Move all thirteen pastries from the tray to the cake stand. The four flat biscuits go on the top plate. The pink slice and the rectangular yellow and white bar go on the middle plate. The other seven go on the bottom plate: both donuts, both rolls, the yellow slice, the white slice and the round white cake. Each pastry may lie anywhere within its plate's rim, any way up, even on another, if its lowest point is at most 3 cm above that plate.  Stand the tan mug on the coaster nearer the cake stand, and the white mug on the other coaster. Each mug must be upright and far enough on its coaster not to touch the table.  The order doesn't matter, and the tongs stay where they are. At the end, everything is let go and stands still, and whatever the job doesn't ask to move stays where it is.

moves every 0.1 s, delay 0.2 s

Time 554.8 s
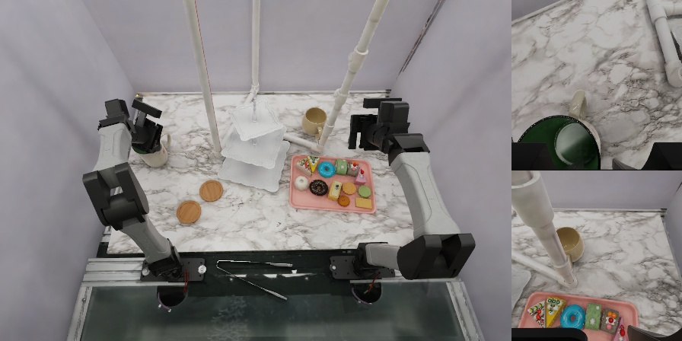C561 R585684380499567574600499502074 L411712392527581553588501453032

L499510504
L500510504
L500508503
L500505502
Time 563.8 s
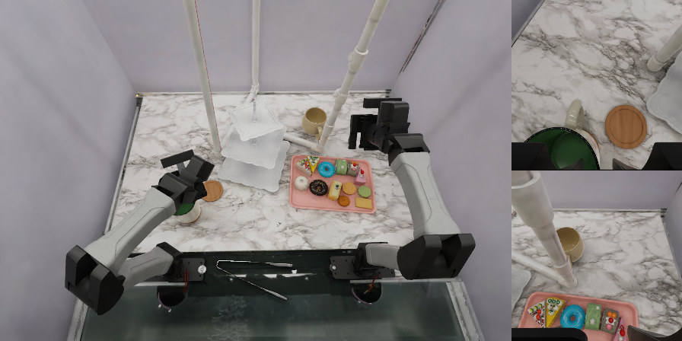C561 R585684380499567574600499502074 L448709347477577559593499537032

L502471488497503494500
L493477489498505488500
L486486492500507483500
L481481497505509481500
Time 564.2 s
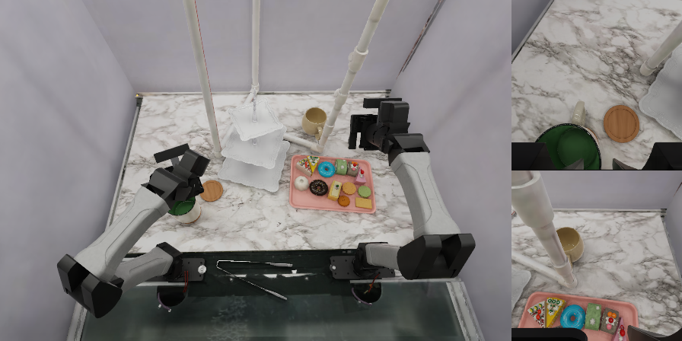C561 R585684380499567574600499502074 L448699345480578560593495537032

L485474500508512480500
L488478499506514481500
L492480500505515481500
L494484501504515482500
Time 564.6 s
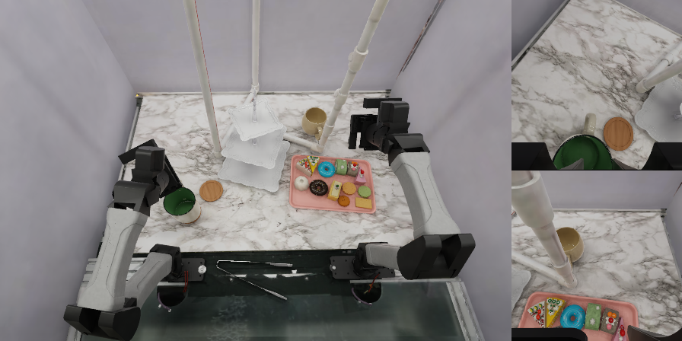C561 R585684380499567574600499502074 L436690345491574566589476540032

L496487501503513484500
L498489503503512487500
L500492503503510489500
L499495503502508489500
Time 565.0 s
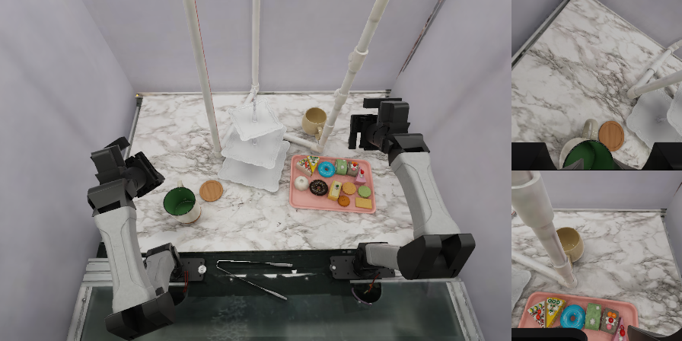C561 R585684380499567574600499502074 L428684345503572570585461536032

L499496502502506489500
L498497503501505489500
L499498502501504490500
L498498502501503491500
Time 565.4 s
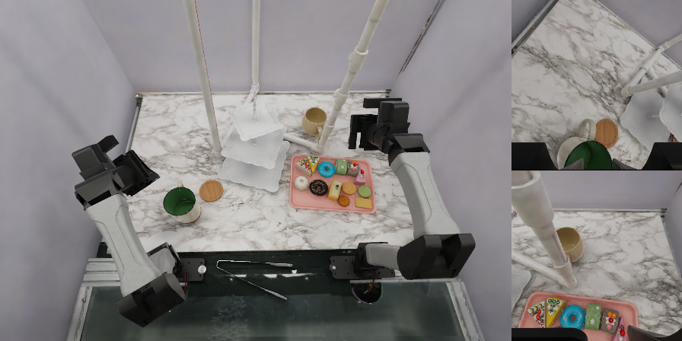C561 R585684380499567574600499502074 L425683345512571569582454533032

L497497502501502491500
L496497502501502491500
L499498503501502493500
L502499503501503495500
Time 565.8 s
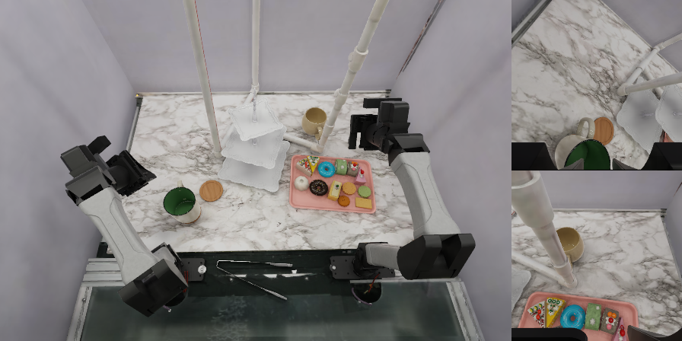C561 R585684380499567574600499502074 L423683345517570569579448533032

L503499502501502496500
L502499502501502496500
L502500502500501496500
L502500502500501496500
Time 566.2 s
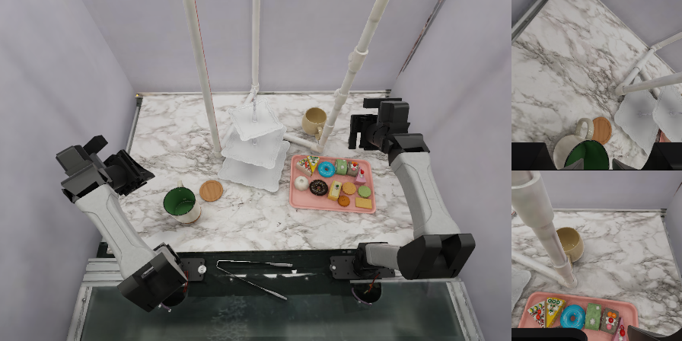C561 R585684380499567574600499502074 L423682345520570569578446532032

L502500501500500497500
hold
hold
hold
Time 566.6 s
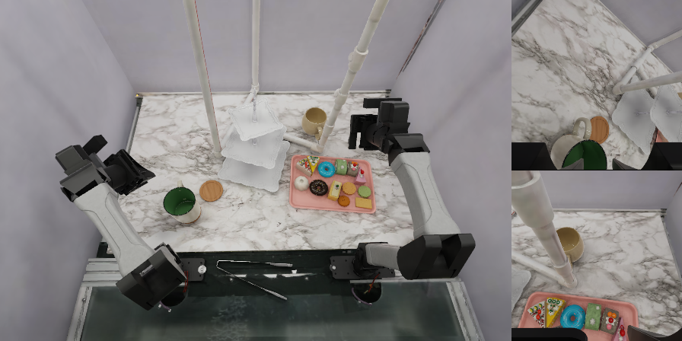C561 R585684380499567574600499502074 L423682346522569569577444531032

hold
R498504489497500500500
R497508478494501500500
R496514466490501500500
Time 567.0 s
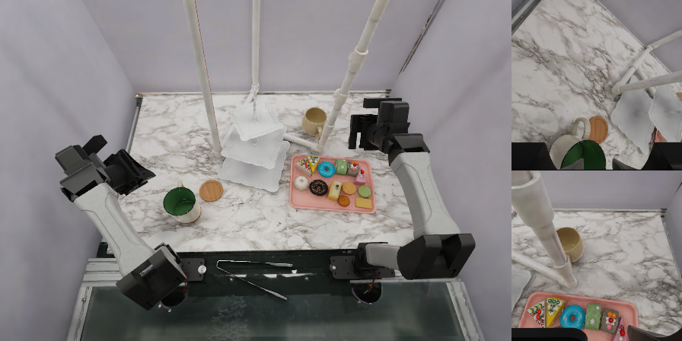C561 R585684380499567574600499502074 L423682346522569569577444531032

R495518459487501500500
R496519468489501500500
R497522469488501499500
R497524465486501499500
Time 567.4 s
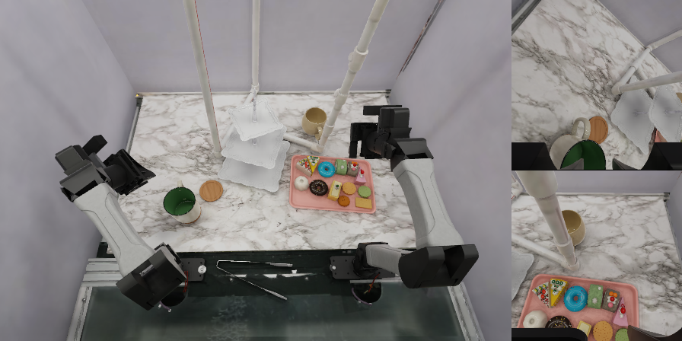C561 R584685370499573568600499502074 L423682346522569569577444531032

R497525461484501499500
R498521467487501499500
R498516479491501499500
R499515481492501499500
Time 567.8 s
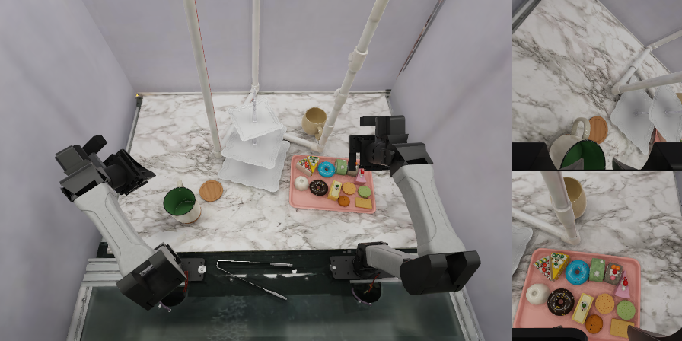C561 R583690360499582558600500502074 L423682346522569569577444531032

R499515480491500499500
R499516478490500499500
R499514481492500499500
R499513484493500499500
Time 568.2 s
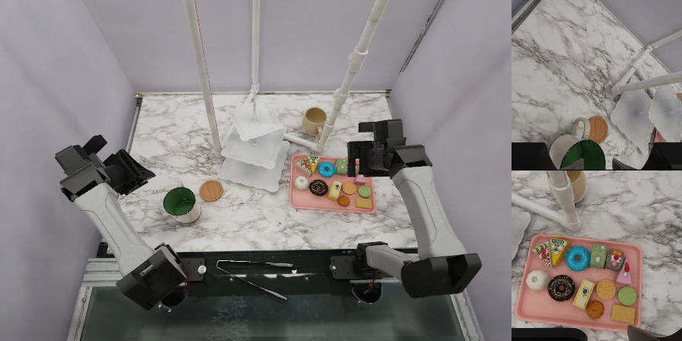C561 R582692355499585552600500502074 L423682346522569569577444531032

R499512484493500499500
R499512485493500499500
R499513485493500499500
R499512486493500499500
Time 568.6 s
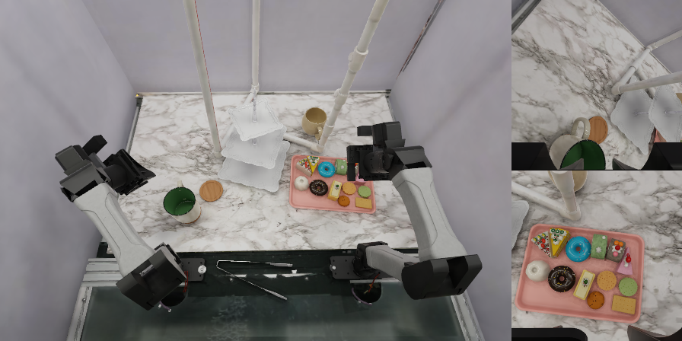C561 R582694352499588548600500503074 L423682346522569569577444531032

R499511488494500499500
R500510490495500499500
R500509492496500499500
R500509492496500499500
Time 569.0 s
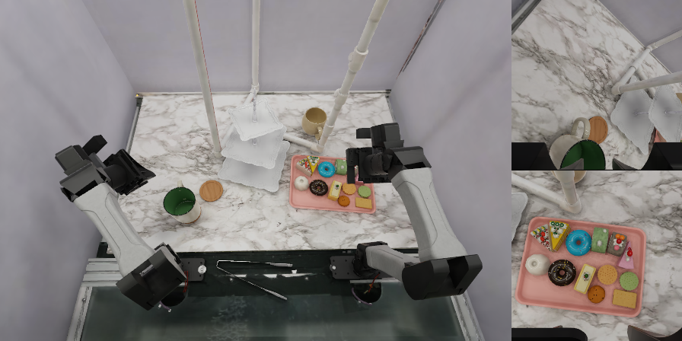C561 R582695350499589546600500503074 L423682346522569569577444531032

R500509492496500499500
R500509492496500499500
R500507494497500499500
R501504497
R501502498
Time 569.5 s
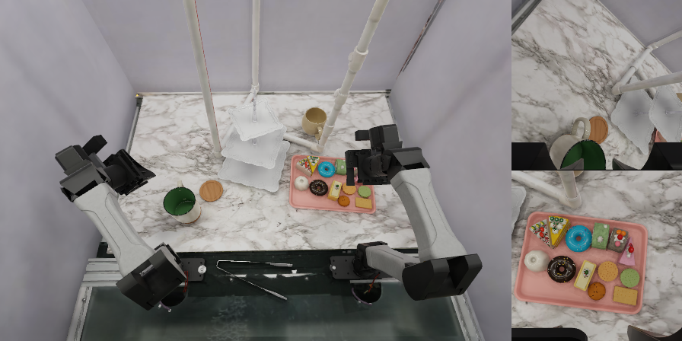C561 R581696348499590543600499503074 L423682346522569569577444531032

hold
hold
hold
hold
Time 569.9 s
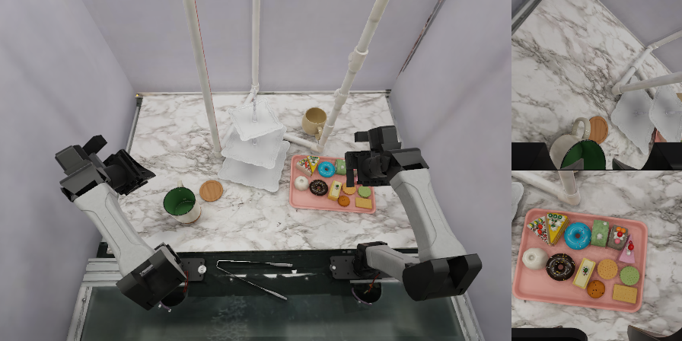C561 R582697348500591542600499503074 L423682346522569569577444531032

R508507501503502499500
R516515502507504497500
R521523507512506497492
R524527509514507496492
R523530510515506497489
R522532511515505498492
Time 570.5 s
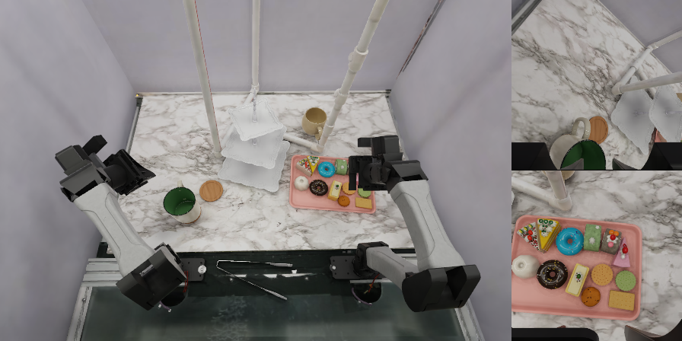C561 R585703349503586551600498498065 L423682346522569569577444531032

R522532511516505499500
R519530510515504500500
R513522506511501500500
R509516508508500500500
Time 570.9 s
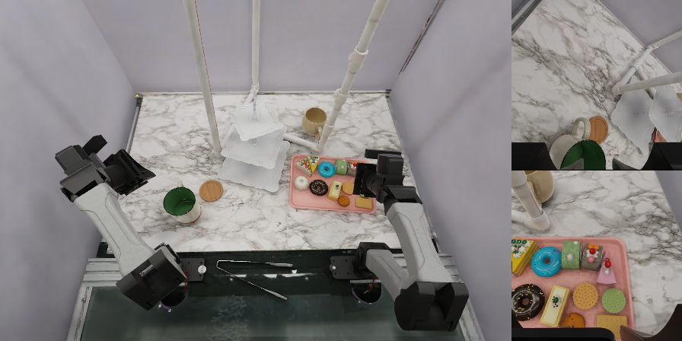C561 R593714353510573567599497488056 L423682346522569569577444531032

R507511512508499500500
R506510512508499500500
R505510509506499500500
R503508506504498500500
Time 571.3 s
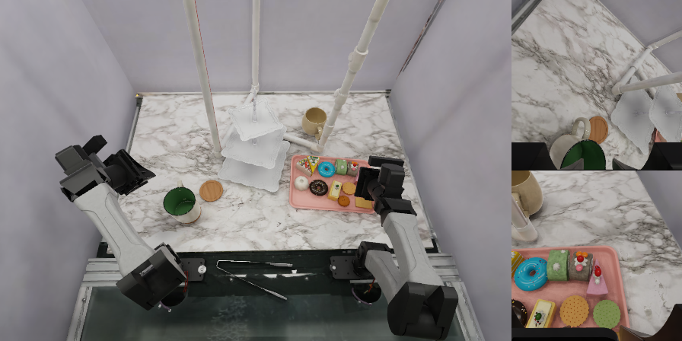C561 R596719356514564575599498484055 L423682346522569569577444531032

R502506507
R501506507502499500500
R500507508
R500508507502499500500
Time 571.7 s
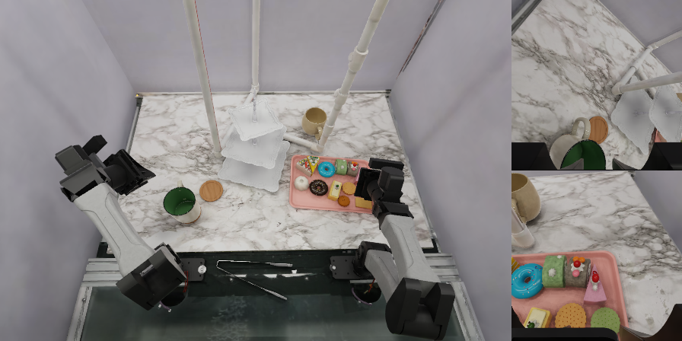C561 R597722358514560579599499483055 L423682346522569569577444531032

R500507507
R500506504
R499504502
R499502502
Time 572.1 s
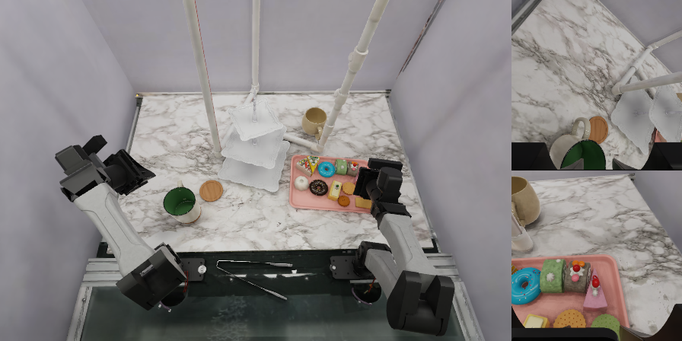C561 R598723360514558580599499483055 L423682346522569569577444531032

R499501502
R499501502
R499501503
R499501502
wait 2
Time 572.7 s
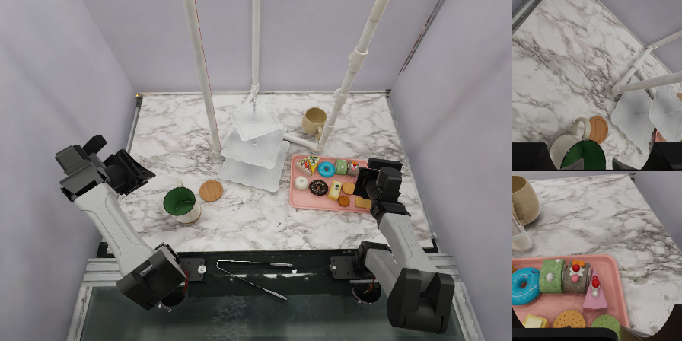C561 R598724360514558580599499483055 L423682346522569569577444531032

hold
R501509509500498501500
R501517515500497501500
R500522513498496501500
R501521508497497500500
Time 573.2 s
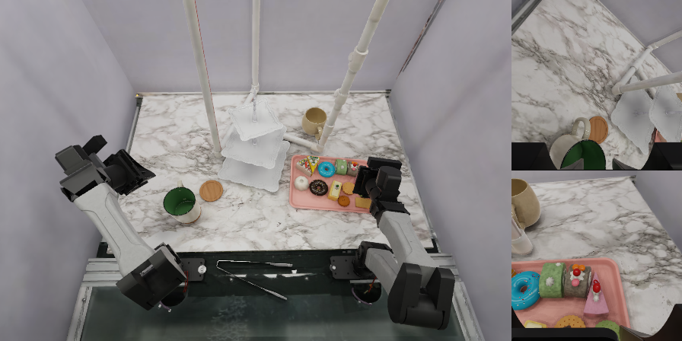C561 R598725363513557581599499484055 L423682346522569569577444531032

R502515509499498500500
R502511509501499499500
R502510506
R502509504
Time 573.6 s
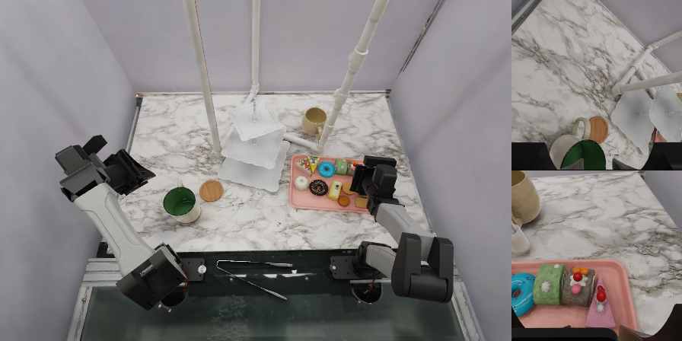C561 R598731368511557581599500487055 L423682346522569569577444531032

R502508504500500499500
R502507505
R503507504
R504506501
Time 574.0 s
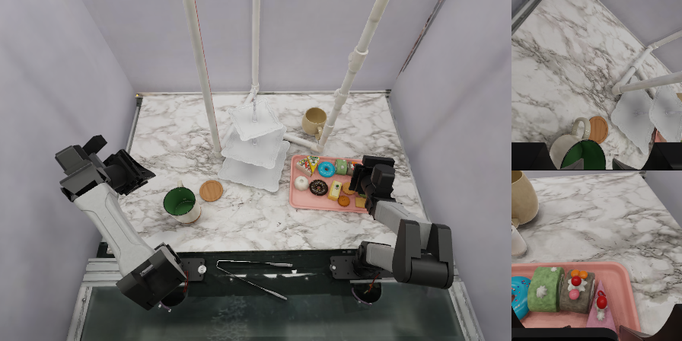C561 R598733370511556582599500487055 L423682346522569569577444531032

R504503500
R503501500
R503500499
R503500499
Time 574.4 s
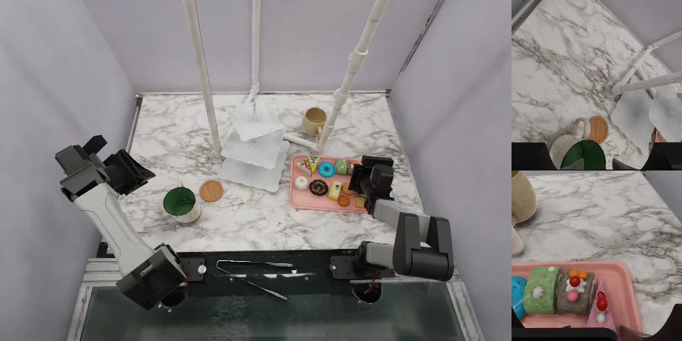C561 R598735371511556582599500487055 L423682346522569569577444531032

R503500500
R503500500
hold
hold
hold
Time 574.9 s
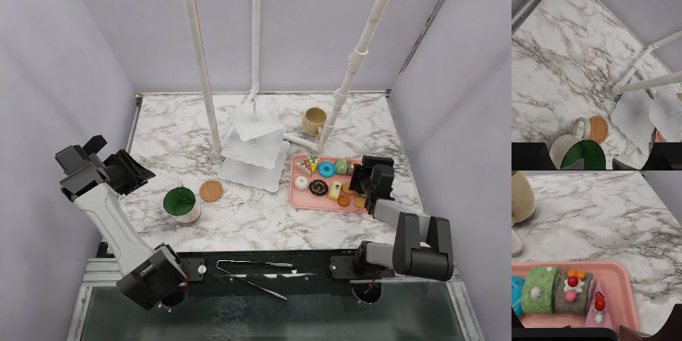C561 R599735371511556582599499487055 L423682346522569569577444531032

hold
R500500500500501500495
R500500500500501500495
R500500500500501500490
R500500500500501500490
